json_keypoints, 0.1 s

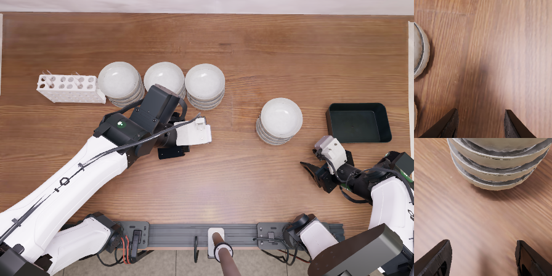R 204 -294 91, 54 47 -69, 68 -73 3, 49. L 247 47 140, 22 -42 -88, -97 -15 -17, 37. Camera 59 -4 785, 28 -1 -96, 1 -100 1
{"right": {"points": [139.2, -351.4, 173.9, 180.4, -269.2, 89.5, 227.8, -319.7, 91.7]}, "left": {"points": [221.1, 96.8, 246.0, 219.2, 42.5, 135.3, 274.8, 51.0, 144.9]}}

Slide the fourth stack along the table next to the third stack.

{"right": {"points": [136.6, -362.1, 137.2, 189.4, -268.0, 74.0, 236.8, -319.7, 75.5]}, "left": {"points": [221.1, 96.6, 246.1, 218.8, 42.3, 135.3, 275.1, 50.9, 145.0]}}
